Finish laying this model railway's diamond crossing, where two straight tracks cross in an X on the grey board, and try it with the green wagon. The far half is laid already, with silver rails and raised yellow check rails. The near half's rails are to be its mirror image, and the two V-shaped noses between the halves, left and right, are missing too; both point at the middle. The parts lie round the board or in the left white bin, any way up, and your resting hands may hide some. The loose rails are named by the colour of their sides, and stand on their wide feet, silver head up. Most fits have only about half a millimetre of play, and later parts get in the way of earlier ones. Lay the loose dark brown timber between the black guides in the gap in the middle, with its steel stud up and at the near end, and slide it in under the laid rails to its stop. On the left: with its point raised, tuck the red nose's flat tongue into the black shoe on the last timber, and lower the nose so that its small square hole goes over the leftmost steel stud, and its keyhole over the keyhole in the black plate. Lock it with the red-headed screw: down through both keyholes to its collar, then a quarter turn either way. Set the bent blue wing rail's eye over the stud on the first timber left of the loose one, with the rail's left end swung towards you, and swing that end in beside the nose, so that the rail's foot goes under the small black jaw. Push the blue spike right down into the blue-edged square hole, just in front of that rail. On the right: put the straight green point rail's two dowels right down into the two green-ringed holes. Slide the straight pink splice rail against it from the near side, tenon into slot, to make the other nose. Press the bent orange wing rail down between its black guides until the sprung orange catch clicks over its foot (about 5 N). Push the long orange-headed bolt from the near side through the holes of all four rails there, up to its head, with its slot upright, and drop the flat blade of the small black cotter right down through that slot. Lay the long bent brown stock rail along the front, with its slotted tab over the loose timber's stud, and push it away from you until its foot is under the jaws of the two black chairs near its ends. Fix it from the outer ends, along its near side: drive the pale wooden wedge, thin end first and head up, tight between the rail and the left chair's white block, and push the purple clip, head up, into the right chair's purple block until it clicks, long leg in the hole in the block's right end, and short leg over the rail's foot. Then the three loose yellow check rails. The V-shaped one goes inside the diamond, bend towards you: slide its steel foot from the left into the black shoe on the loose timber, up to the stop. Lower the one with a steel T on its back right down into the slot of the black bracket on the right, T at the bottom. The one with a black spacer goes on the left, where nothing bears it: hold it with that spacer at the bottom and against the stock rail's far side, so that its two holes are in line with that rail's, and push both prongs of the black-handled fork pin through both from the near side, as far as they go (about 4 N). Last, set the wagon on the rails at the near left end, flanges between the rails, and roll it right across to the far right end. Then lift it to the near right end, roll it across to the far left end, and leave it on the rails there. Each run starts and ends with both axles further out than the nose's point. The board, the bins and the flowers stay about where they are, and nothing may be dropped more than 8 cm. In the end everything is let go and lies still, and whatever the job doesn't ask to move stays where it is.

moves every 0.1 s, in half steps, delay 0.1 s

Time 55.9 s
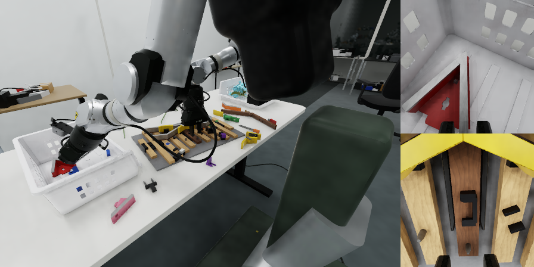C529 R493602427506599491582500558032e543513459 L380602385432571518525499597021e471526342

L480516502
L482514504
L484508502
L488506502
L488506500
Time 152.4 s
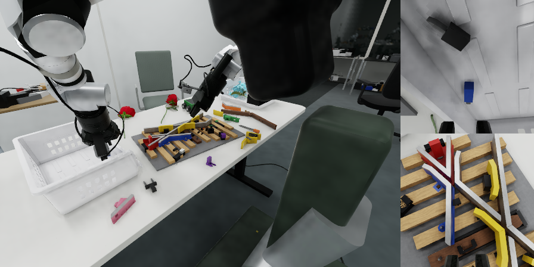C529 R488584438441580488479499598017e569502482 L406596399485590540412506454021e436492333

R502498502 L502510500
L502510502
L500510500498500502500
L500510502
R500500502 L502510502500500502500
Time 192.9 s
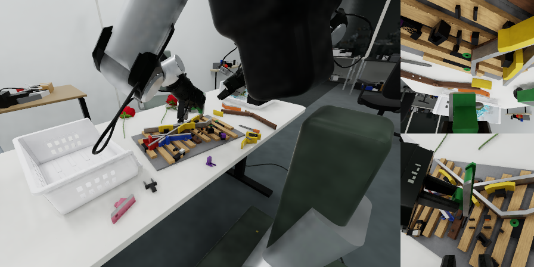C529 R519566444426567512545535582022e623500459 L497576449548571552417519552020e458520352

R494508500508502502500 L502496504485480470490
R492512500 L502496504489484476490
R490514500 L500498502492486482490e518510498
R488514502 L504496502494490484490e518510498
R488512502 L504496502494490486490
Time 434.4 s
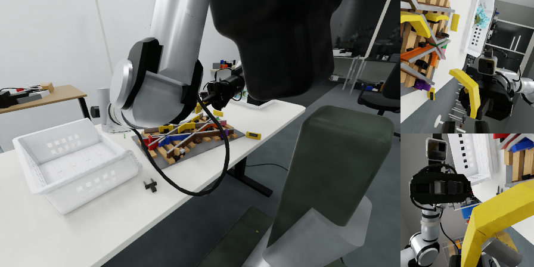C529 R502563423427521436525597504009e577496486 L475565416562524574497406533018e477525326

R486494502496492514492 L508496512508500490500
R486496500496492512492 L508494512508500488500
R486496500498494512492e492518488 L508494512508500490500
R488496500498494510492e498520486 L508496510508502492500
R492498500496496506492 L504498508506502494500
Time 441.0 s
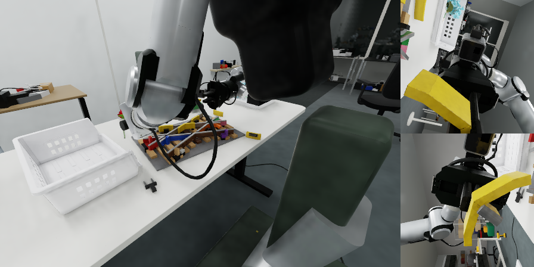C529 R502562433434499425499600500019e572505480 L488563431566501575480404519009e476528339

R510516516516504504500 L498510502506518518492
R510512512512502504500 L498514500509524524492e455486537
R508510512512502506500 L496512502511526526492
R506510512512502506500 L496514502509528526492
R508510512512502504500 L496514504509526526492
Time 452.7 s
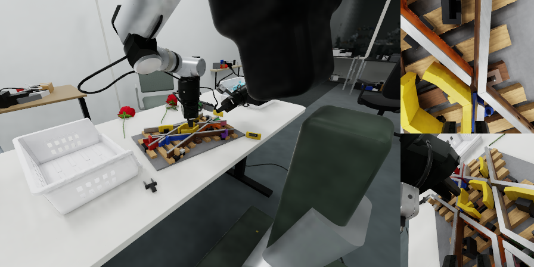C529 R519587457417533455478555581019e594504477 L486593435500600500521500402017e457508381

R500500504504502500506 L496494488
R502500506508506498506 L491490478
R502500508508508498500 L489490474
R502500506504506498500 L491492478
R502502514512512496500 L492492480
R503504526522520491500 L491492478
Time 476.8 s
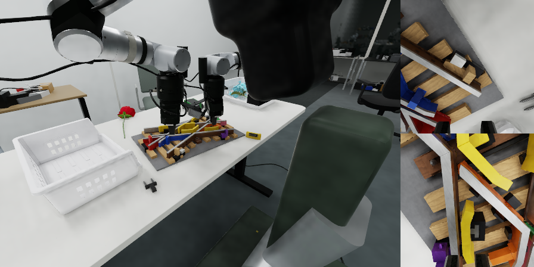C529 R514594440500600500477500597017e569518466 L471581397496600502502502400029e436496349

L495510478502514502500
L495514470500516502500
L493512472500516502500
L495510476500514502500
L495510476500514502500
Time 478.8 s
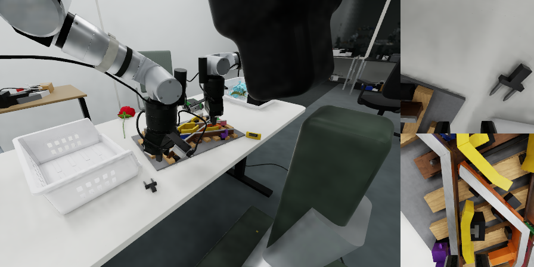C529 R514594440500600500477500597017e569518466 L465593372490599510448504415029e433488336

L495512472500516502500
L493514468500516502500
L491512470500514502500
L495512472500512502500
L495510476500514504500
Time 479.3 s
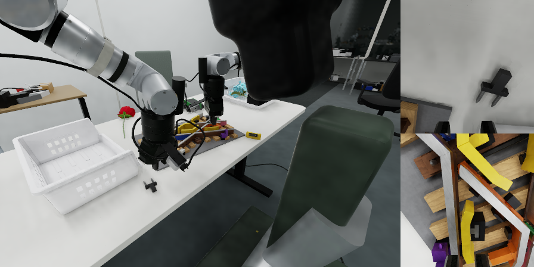C529 R514594440500600500477500597017e569518466 L463596366489599513437503422029e434487332

L495510476500514502500
L495510478500512502500
L493508478500512502500
L498508480500510502500
L496508482500508502500
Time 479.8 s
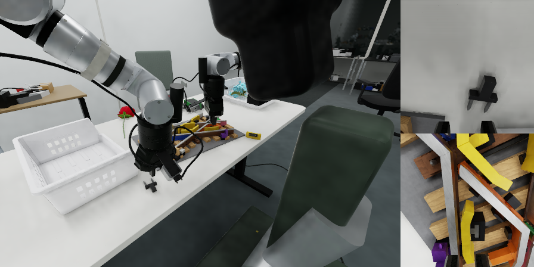C529 R514594440500600500477500597017e569518466 L462598361488598515428502430029e434487329

L498506484500508502500
L498504490
L500504490498506500500
L498504490500508500500
L496504492500506502500
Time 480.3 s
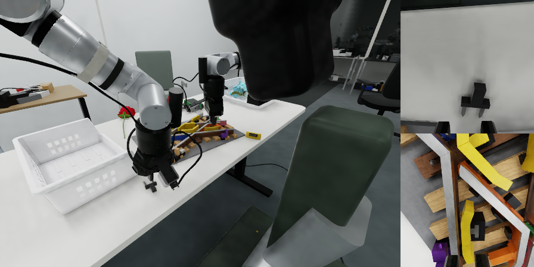C529 R514594440500600500477500597017e569518466 L462599358488598516424502435029e435487328

L498504490500506502500
L500504492500506500500
L500504490500506500500
L496504490
L498504490500504502500
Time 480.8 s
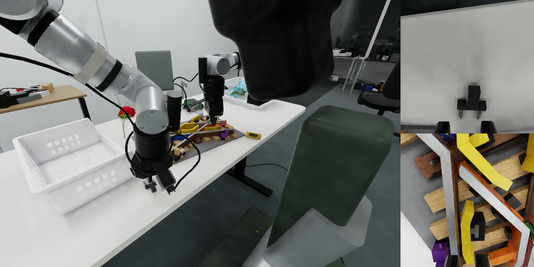C529 R514594440500600500477500597017e569518466 L461600356488598517421501439029e435486327

L498504492500506502500
L500504490
L500504490500506500500
L500504490500506500500
L498504490500506500500
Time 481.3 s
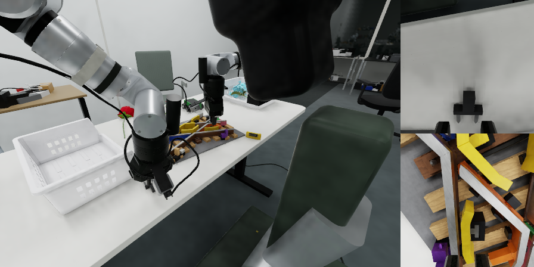C529 R514594440500600500477500597017e569518466 L461601354488598518418501443029e435486326

L498504492500506500500
L498502494
hold
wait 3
L500510500496500500500
L498520504494498498500
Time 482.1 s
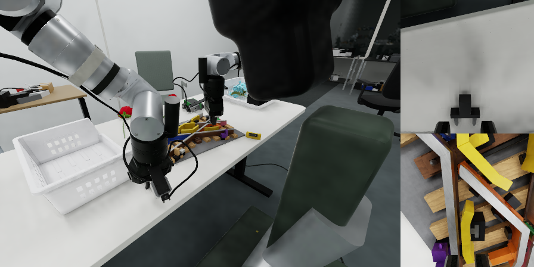C529 R514594440500600500477500597017e569518466 L460602353489598518416500445029e435486326

L498524512
L498524512498500498500
L500524508
L498522508
L500516506
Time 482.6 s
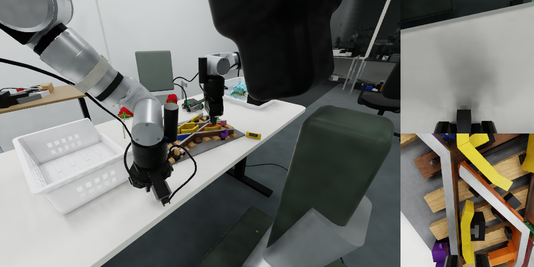C529 R514594440500600500477500597017e569518466 L460607354490598515417500445029e436490330

L500512504
L500514506
L500512506
L502508506
L502504504
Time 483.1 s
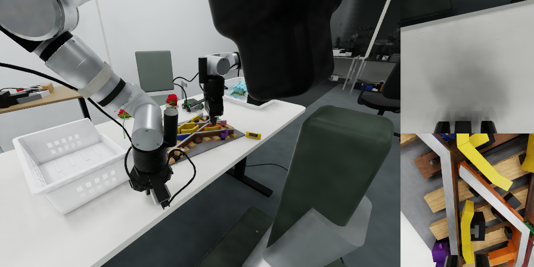C529 R514594440500600500477500597017e569518466 L459611354490598515417499445029e436493331

L502502504
L502502504500500498477
L502502502500500498477
L500500502500500500488
L500500502500500500493
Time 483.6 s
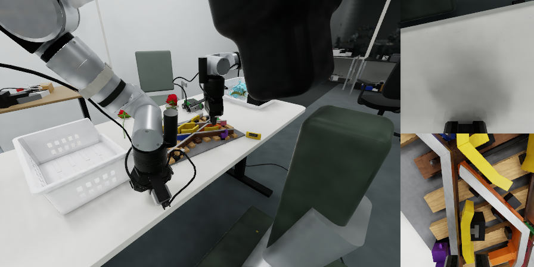C529 R514594440500600500477500597017e569518466 L460611354490598515417500444014e436493331

L500500502500500500493
L500500500500500500493
L500492500
L500482500
L496466498
L496454498
L496470498
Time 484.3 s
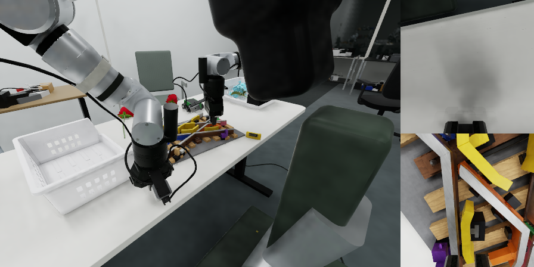C529 R514594440500600500477500597017e569518466 L460606355491598515417500445014e435490331

L496490498
L498498498
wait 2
R500496498496502504500 L504494506500498500490
R500494496494504506500 L510488516500496502490
R504494498494504508500 L515486522502494502490
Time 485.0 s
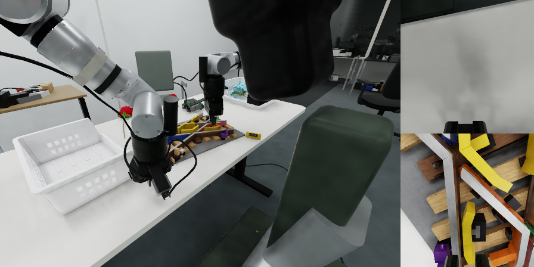C529 R513593439498600499478501598017e570518467 L460603355490598514417500443014e434487331

R504496498494502506500 L514492520
R506498498494502506500 L514494520502496500490
R504496496494504508500 L517492522
R504496496494504508500 L519490528502496498490
R504496498494504508500 L519490526502494500490
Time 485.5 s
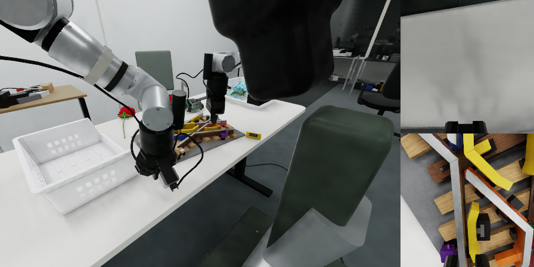C529 R513592438491599493480505598017e576517468 L464601360489598515420500440014e434489333

R504496498494504508500 L519490528
R504496498494504508500 L521490526500496500490
R504496498494502506500 L517492522502496500490
R506496498494502506500 L517492524502496500490
R504496498494504508500 L519492524500494500490
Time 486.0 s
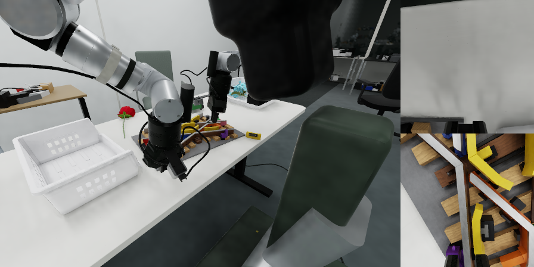C529 R513591437483598488482509598017e581516469 L468598365487598515422499437014e435491336

R504496498494504508500 L521492528
R504496498494502508500 L519492528502496500490
R504496496494502508500 L519492526502494500490
R506496496494504508500 L521492526
R506496498494504506500 L519494524502496500490
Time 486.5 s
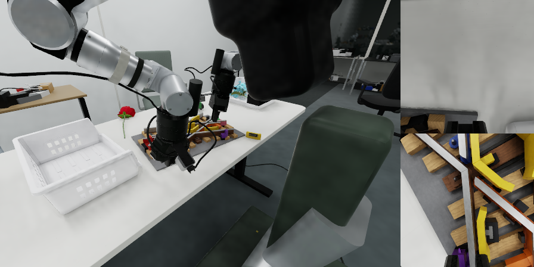C529 R514589436475595484484513598017e587515469 L472596371486598514425499434014e436494340

R506498498494504506500 L517494524
R502496498494502508500 L519494524502496500490
R504496498494502508500 L521494526
R504496498494504508500 L521494526502496500490
R506496496494504508500 L521494528502494500490
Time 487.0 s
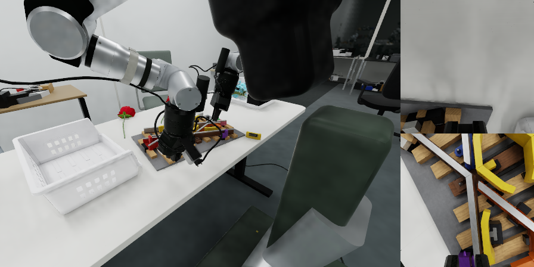C529 R514588435468592479485517598017e592513469 L476595376485598515428499431014e437498344

R506496496494502508500 L521494528e507512534
R506498498496502506500 L519494524502496500490e505508532
R504498498494504506500 L517494522
R502496498494504508500 L519496522500496500490
R504496498494502508500 L519496528502494500490
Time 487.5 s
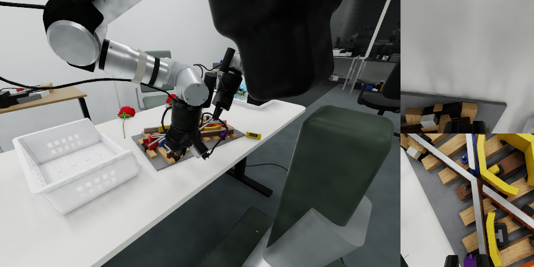C529 R514587434460588476487521597017e597512468 L480593382483598515430499428014e439501351

R506496498494502508500 L519496528502494500490
R506496498494504508500 L521498526
R506496498494504508500 L519498528502496500490
R504496498494502506500 L517496524
R504496498494502506500 L517498524502494500490e511508530
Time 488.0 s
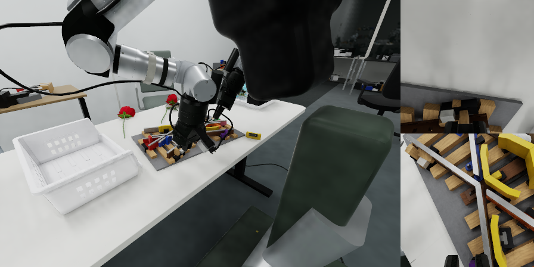C529 R514585433453584472487525596017e602510468 L485593388483597515433499425014e442505356

R504496498494504508500 L517500526502492500490e515510534
R506498498494504508500 L517502528
R506498498494502508500 L519502526500496502490
R506498500494504506500 L519502526502494502490
R506500500494504506500 L521502528502494500490
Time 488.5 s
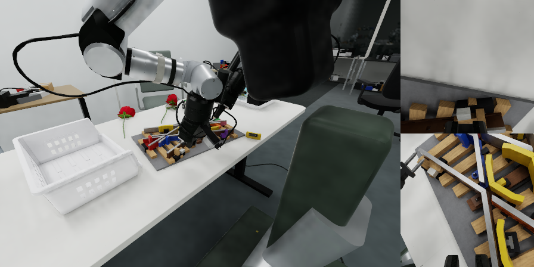C529 R514583431445578468487529595017e606508468 L489593394481597515437499422014e446507362

R504500498496502506500 L516502520
R506500498496502506500 L516506520502494500490
R506498498494504508500 L515512522502492500490
R508500498494504506500 L515514522502492500490e521510522
R508500498494502504500 L514512518500494500490e519508522
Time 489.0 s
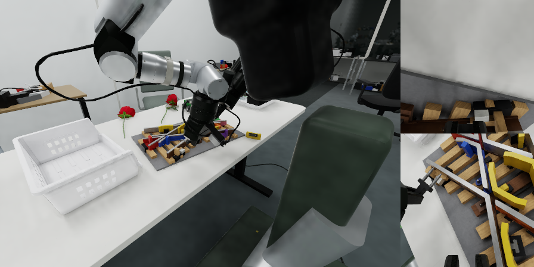C529 R514582430439572466487533594017e608506467 L492595399479597515442500419014e450511366

R506498498496502506500 L512512518500496500490
R504500502498502506500e512498494 L512510518502496500490
R506500500496502504500 L512510514502494500490
R504500500496504504500 L512508512
R504500500 L508506510
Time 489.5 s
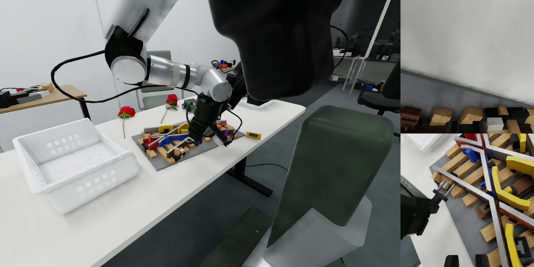C529 R515581430434567465487536592017e610505467 L495598403478597514445500416014e454513369

R506500498496502502500 L504510506
R504498498496502506500 L502512504
R504500500498502504500 L502510502
R504500500498502502500 L502510500
R504500500496502504500 L502510500
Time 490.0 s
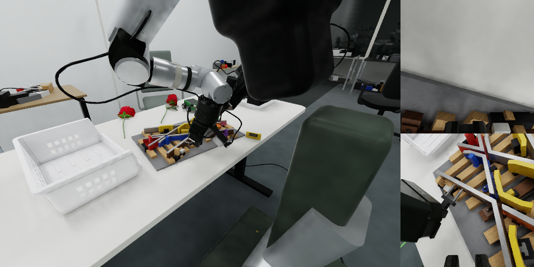C529 R515580429431563464487538592017e611504467 L495600404478596514446500416014e456514370

R504502500 L502510500
R502502502500500502500 L502508502
R502498502498502504500 L502508500
R504500502 L502508500
R504500502498500502500 L502508500
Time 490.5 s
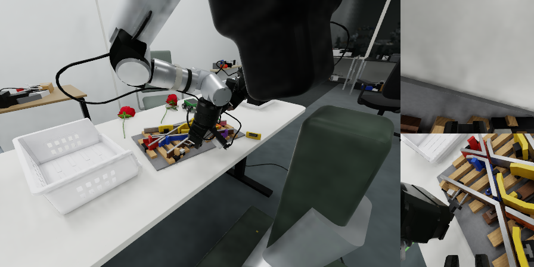C529 R515579428429560463487540591017e611503469 L494602404478596514446500416014e456514370

R502498500498500504500 L502508502
R502500504500502504500 L502508500
R502500502498502504500 L502508500
R504502500 L502510500
R502502502500500502500 L502508500
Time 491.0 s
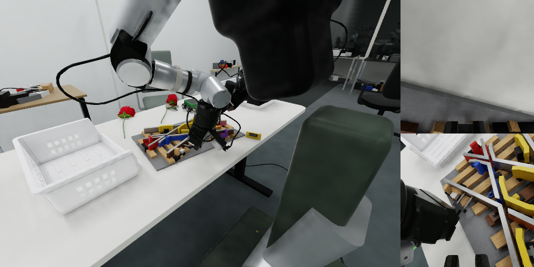C529 R516579428426556463487542590017e610502471 L494604404478596514446500416014e457515370

L502504500
R502502504
R502502504
R502502504 L504500500
L504500500
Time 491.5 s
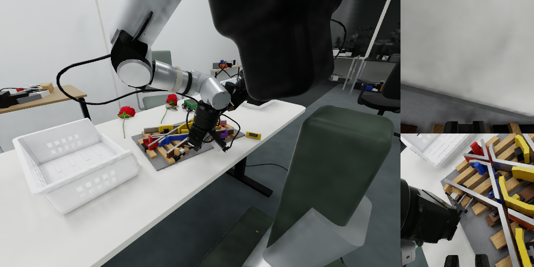C529 R516579428426555462486542590017e609501471 L494604405478596514446500416014e457515370

hold
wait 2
L498500502502498502490
L496500502
L494500500
L494500500
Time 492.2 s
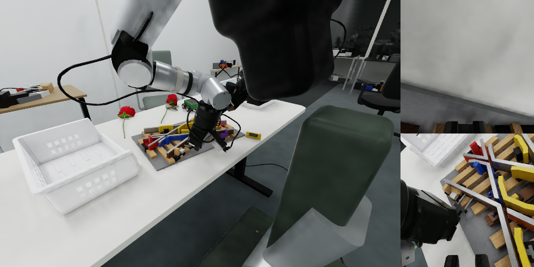C529 R516579428426555463486542590017e609501472 L494604405478596515446501416014e457515370

L492500502
L490500502
L490498504
L490498504
L490500504
L492500504
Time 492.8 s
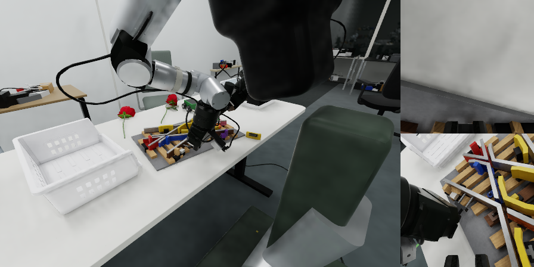C529 R516579428426555463486542590017e609501472 L493604405478596515446501416014e457515370

L492500504
L490498504
L490498504
L490498506
L492500504
